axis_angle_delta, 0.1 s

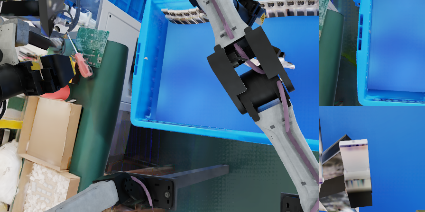R 440 -48 121, -7 -26 -96, 85 -52 8, 46. L 276 276 489, 48 -1 -88, -1 -100 1, 94. Camera 147 -192 882, 11 48 -87, 6 -88 -47

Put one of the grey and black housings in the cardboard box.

right position: -1.3 -0.5 -2.4; rotation: -0.35 0.93 0.09 6.0; gripper: 4.6
